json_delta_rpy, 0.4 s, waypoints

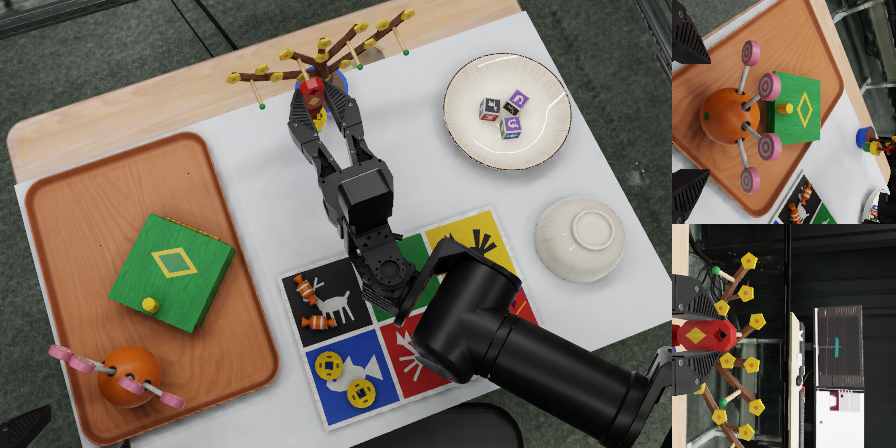R 515 63 136, 92 36 -13, 36 -93 -1, 28. L 129 320 90, 68 -29 -68, -39 -92 0, 95. Camera 150 39 877, 26 0 -96, -1 -100 0

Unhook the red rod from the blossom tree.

{"right": {"position": {"x": -11.8, "y": -3.5, "z": -1.4}, "rotation": {"roll": -0.1, "pitch": 0.0, "yaw": 0.1}, "grip": 0.00}, "left": {"position": {"x": -0.1, "y": 0.2, "z": -0.1}, "rotation": {"roll": 0.0, "pitch": -0.1, "yaw": 0.0}}}
